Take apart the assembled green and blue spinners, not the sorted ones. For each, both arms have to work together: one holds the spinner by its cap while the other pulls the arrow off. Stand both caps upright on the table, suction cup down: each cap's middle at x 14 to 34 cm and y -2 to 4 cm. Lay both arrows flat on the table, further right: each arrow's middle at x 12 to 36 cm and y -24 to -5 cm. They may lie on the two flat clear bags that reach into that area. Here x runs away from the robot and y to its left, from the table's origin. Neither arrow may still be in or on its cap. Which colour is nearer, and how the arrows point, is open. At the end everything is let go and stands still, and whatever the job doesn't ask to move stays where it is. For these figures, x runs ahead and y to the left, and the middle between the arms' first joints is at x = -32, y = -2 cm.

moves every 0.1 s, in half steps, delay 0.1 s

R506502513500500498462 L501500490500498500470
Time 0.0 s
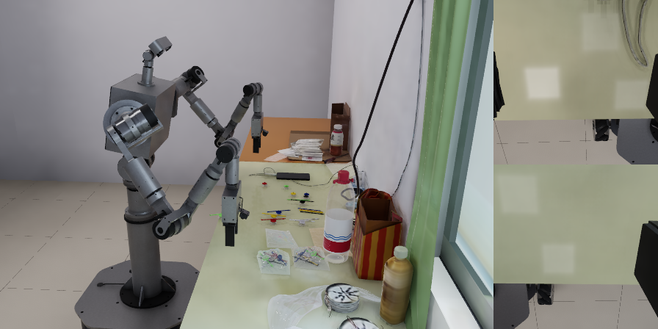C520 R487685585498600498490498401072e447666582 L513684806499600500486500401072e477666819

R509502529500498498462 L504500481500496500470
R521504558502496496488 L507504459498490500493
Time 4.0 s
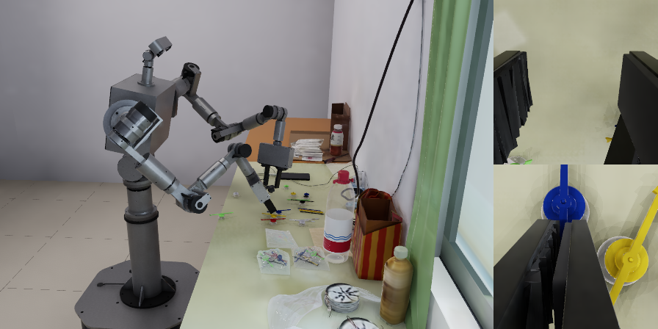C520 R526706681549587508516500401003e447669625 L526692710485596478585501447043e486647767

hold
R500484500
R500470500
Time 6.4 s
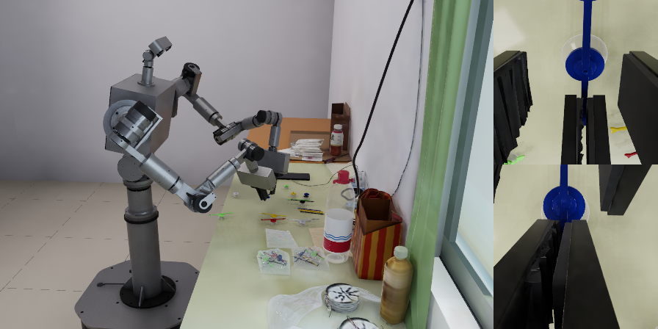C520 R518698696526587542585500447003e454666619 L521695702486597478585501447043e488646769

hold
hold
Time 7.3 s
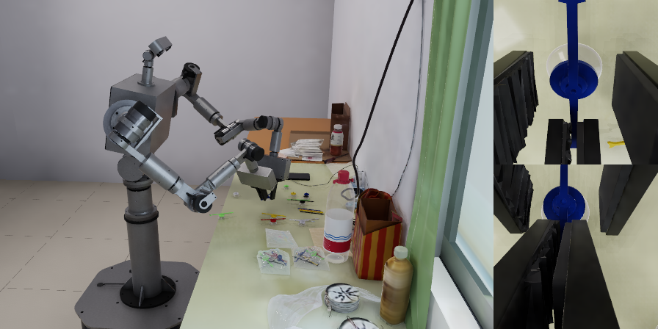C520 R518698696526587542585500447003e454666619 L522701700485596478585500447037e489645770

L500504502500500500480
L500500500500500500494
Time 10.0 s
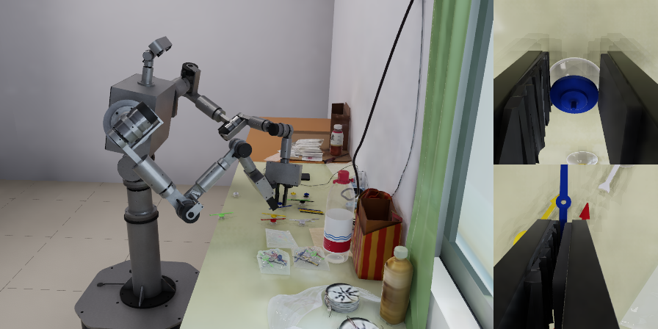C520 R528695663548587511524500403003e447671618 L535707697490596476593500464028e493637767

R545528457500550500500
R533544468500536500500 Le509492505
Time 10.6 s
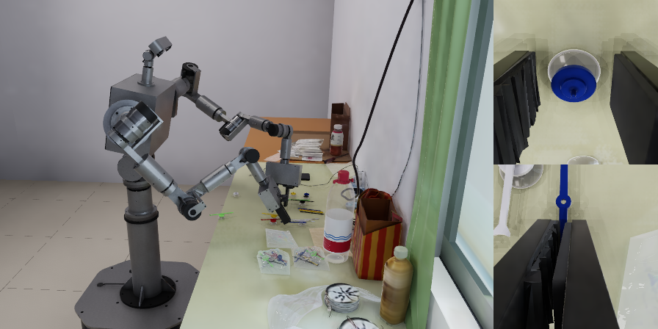C520 R538705655550586494489500401003e447670622 L535708698491597476593500463035e494636767

R502510496500500500516
R500504500500500500516
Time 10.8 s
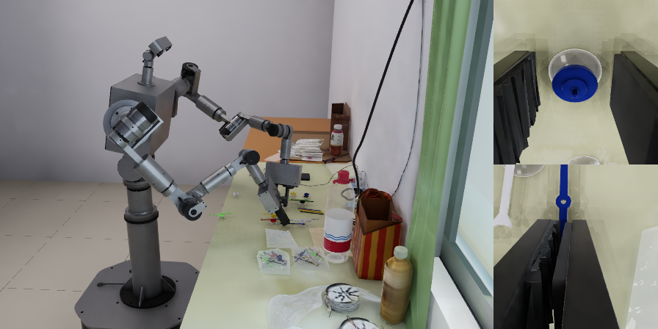C520 R537707655550586494489500401009e447670620 L534708697490597476593500463035e494636767

hold
hold
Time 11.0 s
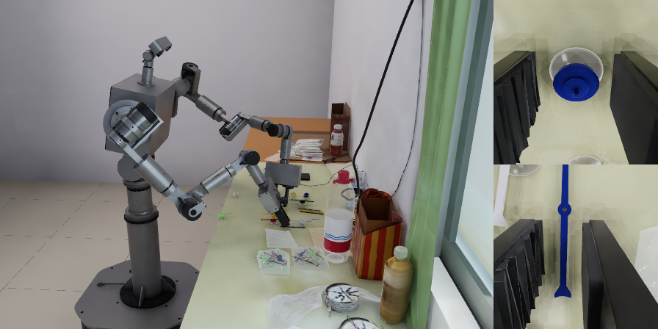C520 R538707655550586494489500401019e447670620 L534708697490597476593500463035e494636767

hold
hold
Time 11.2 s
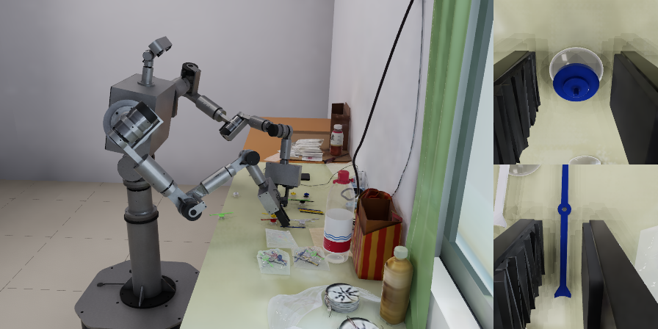C520 R538707655550586494489500401019e447670620 L534708697490597476593500463035e494636767

R500484500 L500496500
R500470500 L498494500
R493450505500498500500 L500488500
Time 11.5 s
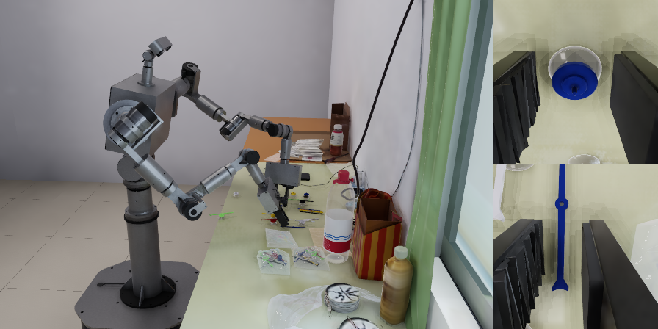C520 R537706655550587494488500401019e447670621 L534707697490597476593500463035e494636768

R481438506500496502500 L500482500
R444460518500490502516 L500474500500500500507
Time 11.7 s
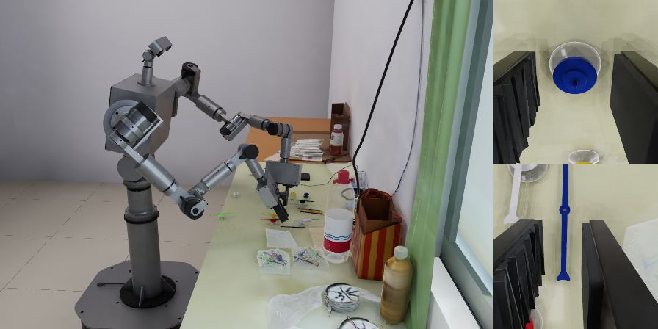C520 R535700655549587494489499401019e448669621 L534706697490597476593500463035e494636768

R411488528500486500516 L500468500500500500507
R391502531500482502500 L498466502500504500500
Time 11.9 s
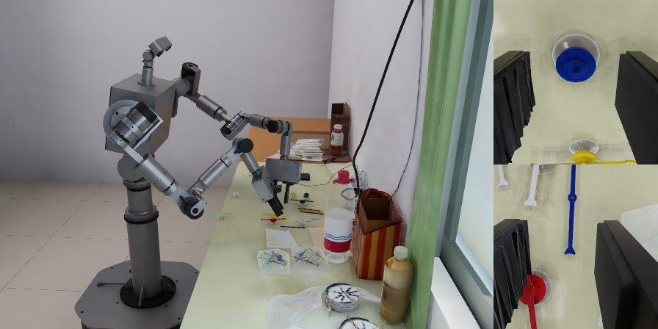C520 R528696657549587496493500400033e446670621 L534703697491597476593500463041e495635768

R383502531500478504500e451526477 L497466506500508500500e516486514
R381502534500476504500e457522477 L494472515500508500500e517494524
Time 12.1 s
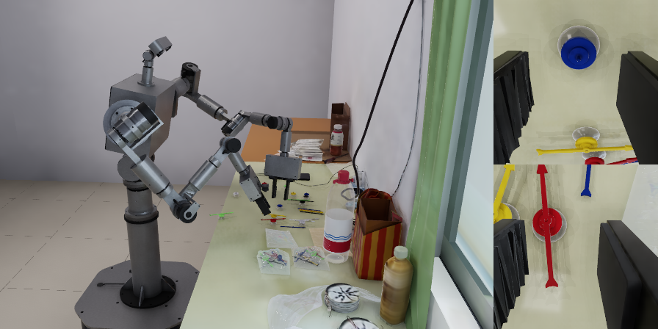C520 R516696661548588500501500400034e440673620 L534699697490597476592500461042e496634769

R383502531498476504500 L493478523500508500500
R381502534498478504500 L485482528500512500500
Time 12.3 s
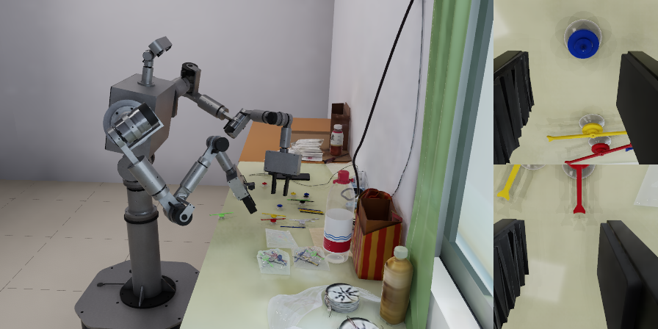C520 R503696664547588504510500400034e435676618 L533696699489597476591500458042e498633772

R381500534500480504500 L482484532500514500500
R389502531500484504500e469510489 L484488532500510500500
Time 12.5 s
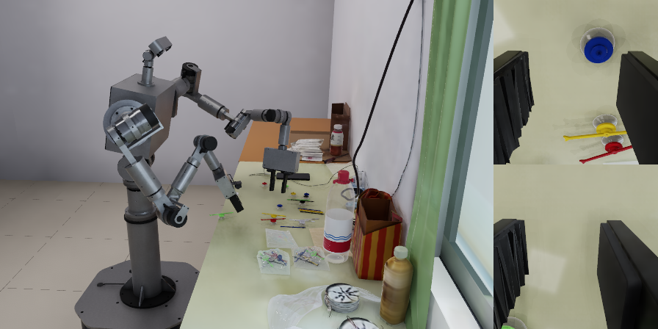C520 R490696668545589508518500402034e430677618 L531694703488597477589500454042e498635775

R399504530500486502500e479508490 L485490530500508500500
R436510519500492500500 L488492521498508500500
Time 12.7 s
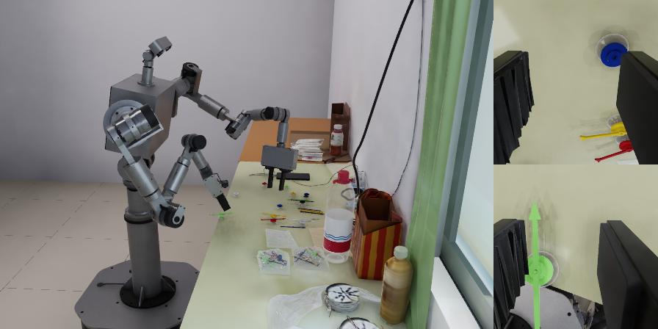C520 R477696672543590511524500403034e426678617 L529692706487597478587500450042e499636778

R463518510 L492492517
R480520504 L493494513
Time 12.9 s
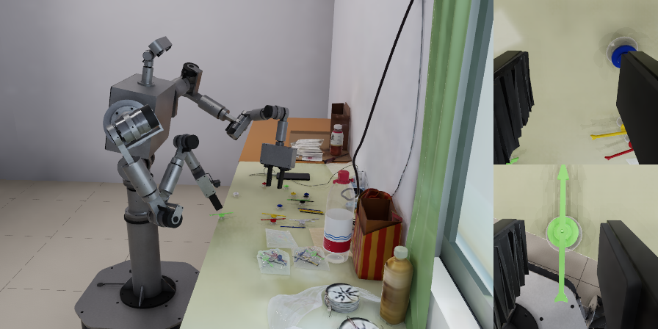C520 R471698674543590512526500403034e423679616 L528691708487596477585500448042e499638780

R492520501e512500481 L497498506
R498510500e519500486
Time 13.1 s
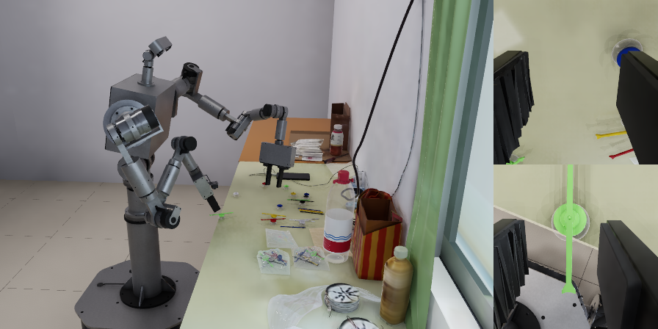C520 R470700674542590512526501403034e422679615 L528691709487596477585500448042e499638782

hold
hold
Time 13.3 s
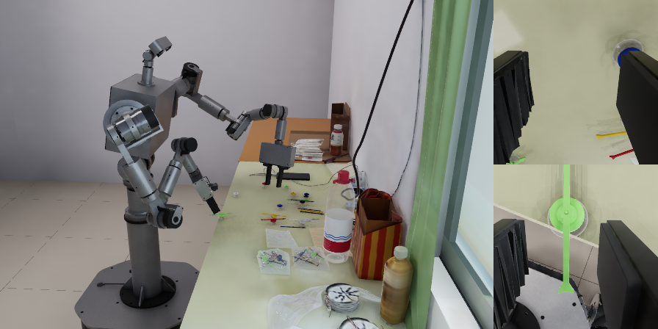C520 R469701674542590512526501403034e423679613 L528691709487596477585500448042e499638782

hold
R500512498500498500485
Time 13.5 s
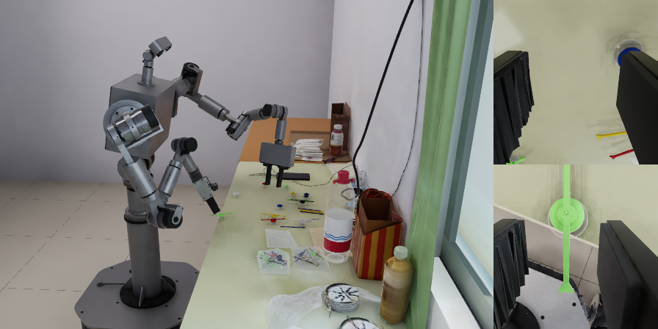C520 R470701674542590512526501403034e423679613 L528691709486596477585500448042e499638782

R498522498500498500485
R498524496498500500495
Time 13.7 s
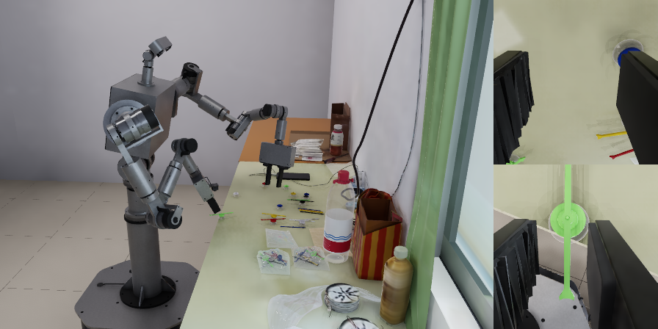C520 R470702674543589512526501404023e423680612 L528691709486596477585500448042e499638782

R500522498
R500512500500500500485e511500487
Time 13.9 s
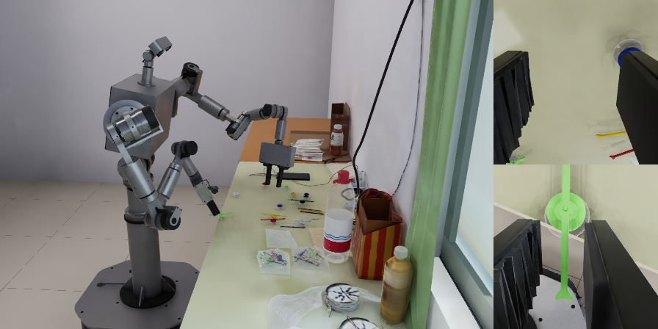C520 R470705674543590512527500404020e422680611 L528691709486596477585500448042e499638782

R498504500500500500485e517498492
hold
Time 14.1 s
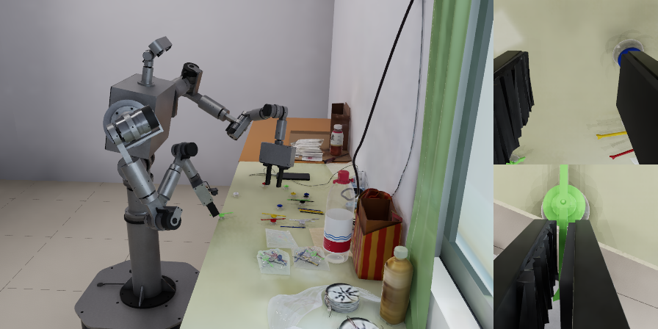C520 R469706674542590512526500404005e423680610 L528691709486596477585500448042e499638782

hold
hold
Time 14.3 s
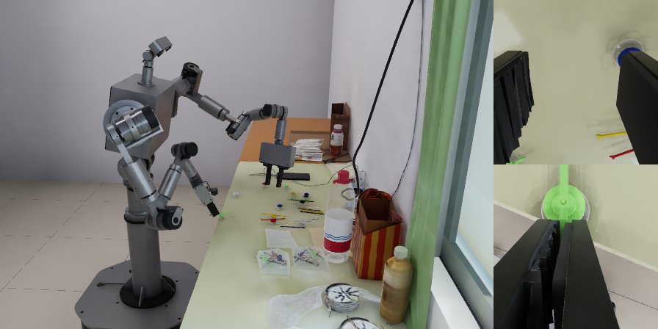C520 R470706674543590512527500404003e424680609 L528691709486596477585500448042e499638782

hold
R502484500
R504470502
R540462520500490500500
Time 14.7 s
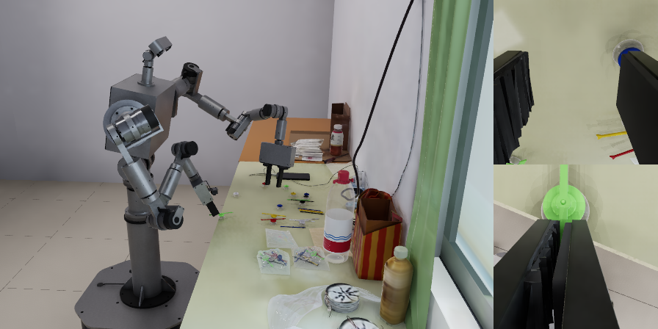C520 R470704673542590511526499404003e425679611 L528691709486596477585500448042e499638782

R575458536500480500500
R598462545502464498500
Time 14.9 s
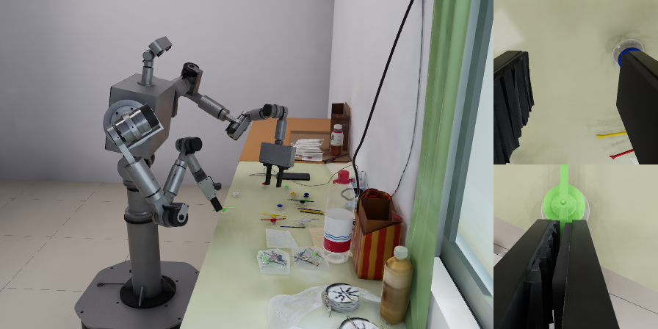C520 R475700676541590514532499405003e431678613 L528691709486596477585500448042e499638782

R610470550502448500500e602462492
R616484547500442500500e597456487 L493500491
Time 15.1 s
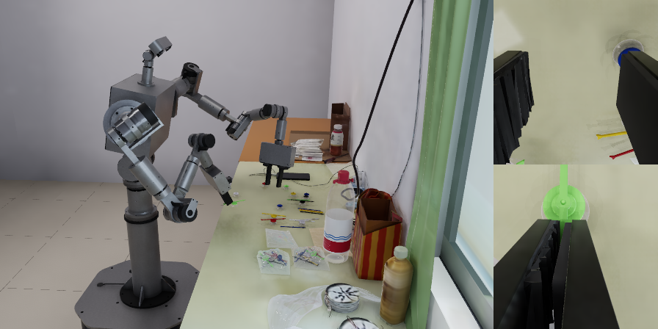C520 R486696682538590522549500413003e440674615 L528691709486596477585500448042e499638782

R618492549500440498500 L488498481
R608496544500450500500 L480504466
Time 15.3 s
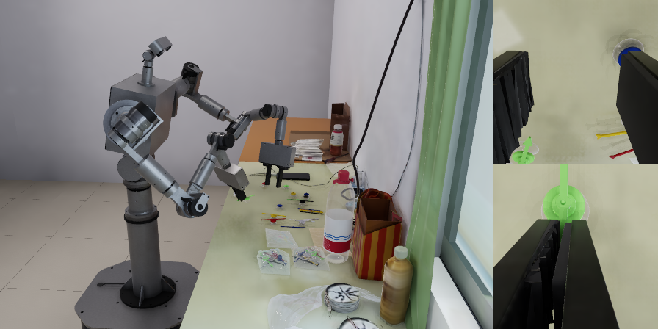C520 R498695688532590530568500427003e451669614 L527691709486596477586500448042e499638781

R599494541500460500500 L473510455
R568504529500478500500e528474533 L478516470
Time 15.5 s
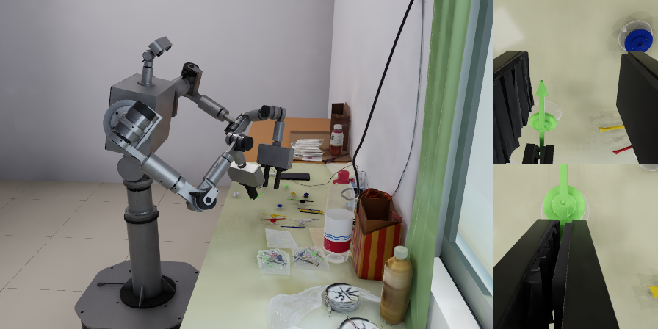C520 R510695693526590535581500441003e458665614 L524692705486596477585500448042e498638779

R540512516500492500500e500494532 L490520487
R515518510 L498518496
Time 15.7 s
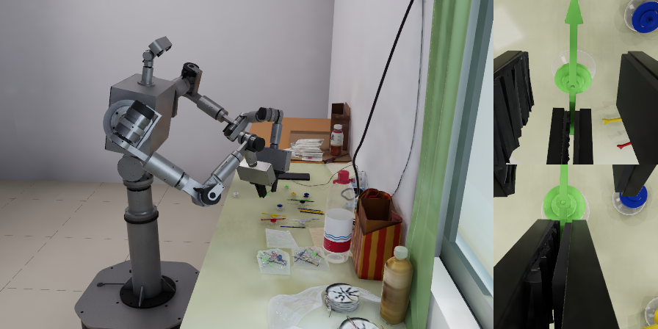C520 R517695695524590537584499446003e461662617 L522693702486596477585500448042e497639776

R502520504 L500516500
R500510500 L500508500
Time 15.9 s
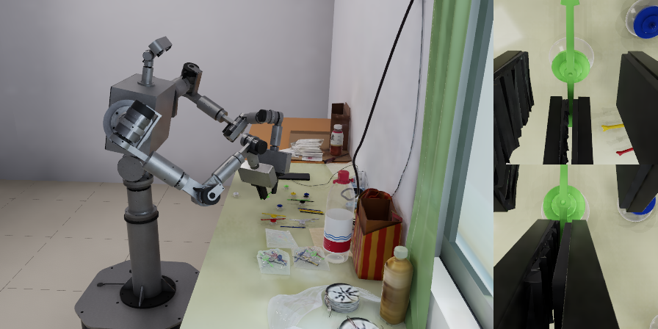C520 R518697696524590537585500447003e461662619 L522695701486596477586500448042e496639776

Le506492503
Re493502509 Le506492503
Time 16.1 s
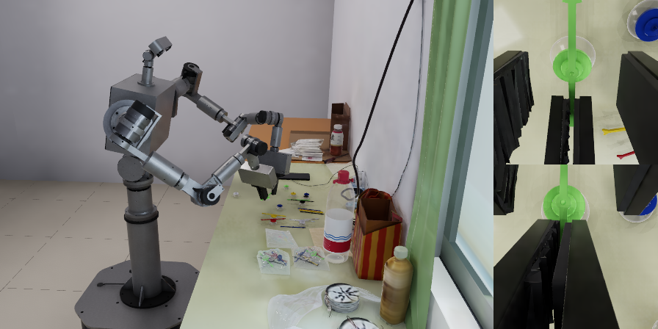C520 R518698696523590537585500447003e460663619 L522696701486596477585500448042e496640777

Re493502509
hold
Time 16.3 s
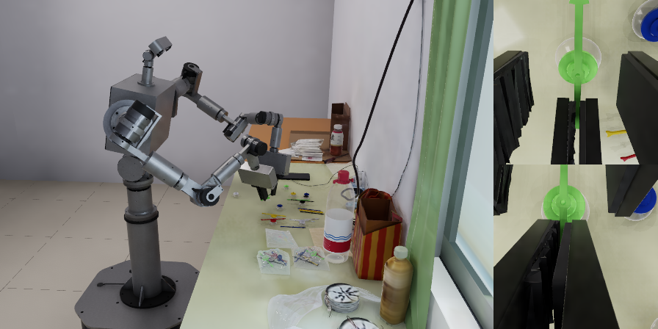C520 R518698696524590537585500447003e460663619 L522696702485596478585501448042e497639777

hold
hold
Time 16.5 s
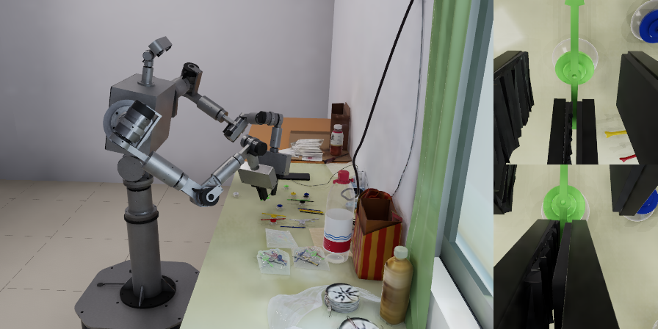C520 R518698696523590537585500447003e459663619 L522696702486596478585501448042e497639777

hold
L500512500500502500494
L500526502500502500494
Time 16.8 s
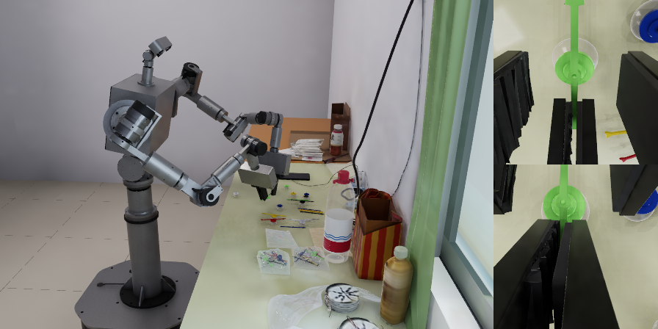C520 R518698696523590537585500447003e459663619 L522697701486596477585500448040e497639777

L500526502
L500522502
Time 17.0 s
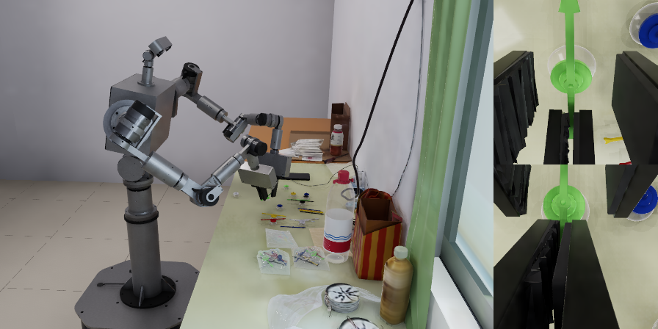C520 R518698696523590537585500447003e459663619 L522699702486596477585500448037e496640777

L500512500502500500480
L500504500502500500480
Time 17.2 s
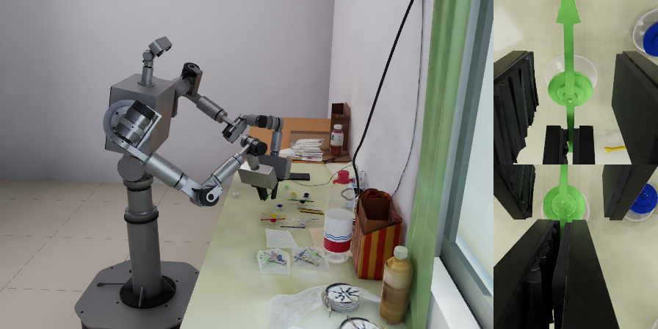C520 R518698696523590537585500447003e459663619 L522701702486596478585500448030e496641777

L500500500500500500495
hold
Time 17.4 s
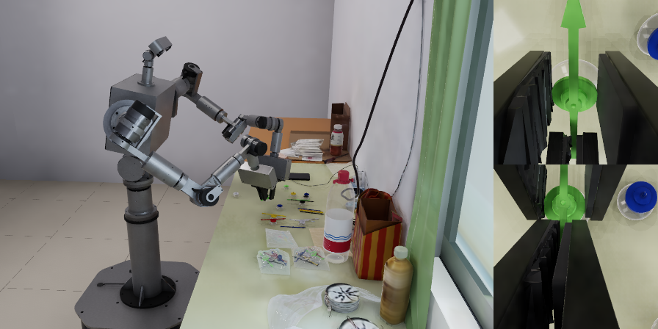C520 R518698696523590537585500447003e459663619 L522702702486597478585501448022e496641777

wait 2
R500494500 L500502500500500500506
R500488502
R500486500
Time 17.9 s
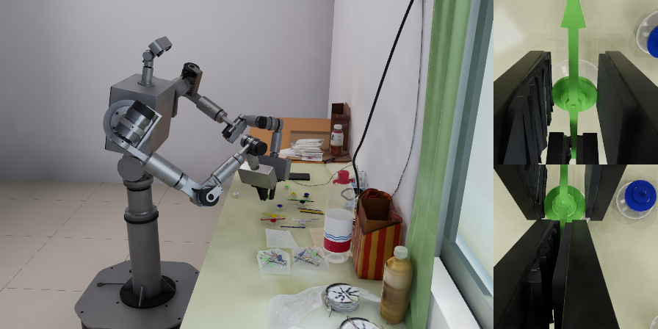C520 R518698695523590537585499447003e460663619 L522701701486596478585501448022e496641777

R500482500
R500484502e492500521
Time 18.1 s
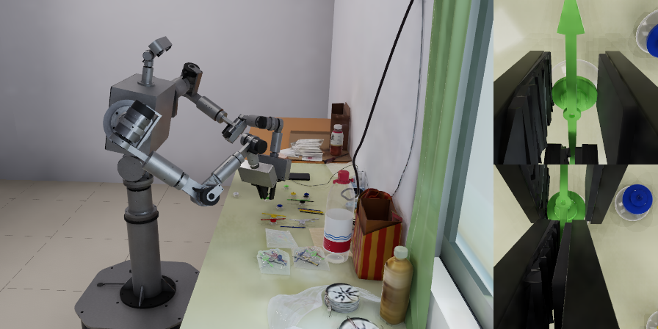C520 R518696695523590537585499447003e460662620 L522701701486596478585500448022e496641777

R502486502e491500523
R498492502
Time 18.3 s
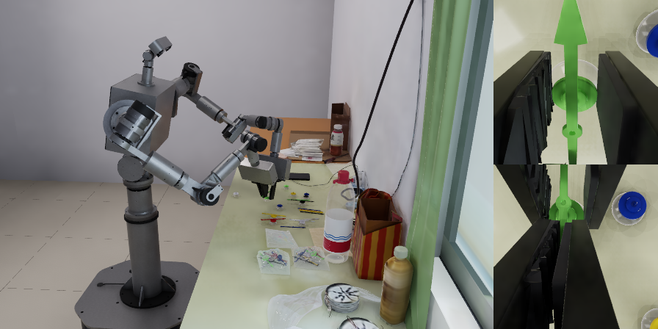C520 R518694696523590537585500447003e460662622 L522701701486596478585500448022e496641777

hold
hold
